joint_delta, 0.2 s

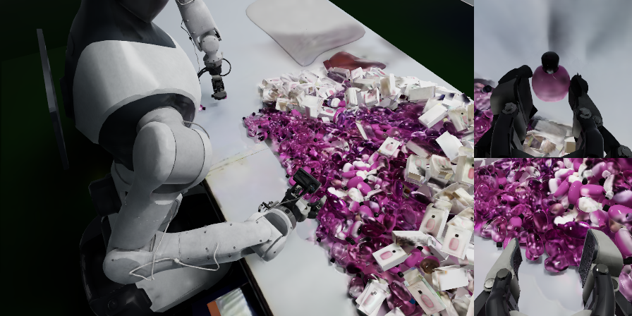R joints -121 -80 121 -126 -62 -35 23, 350 -329 188, 91 28 -30, 29 -96 -1, 64. L joints -28 -49 83 -96 140 11 16, 334 338 49, 1 -25 -97, 25 94 -24, 37. Camera -25 -573 919, 25 52 -82, 90 -45 0

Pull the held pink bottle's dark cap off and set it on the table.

R469474439450485505525471 L508524463561323549662463
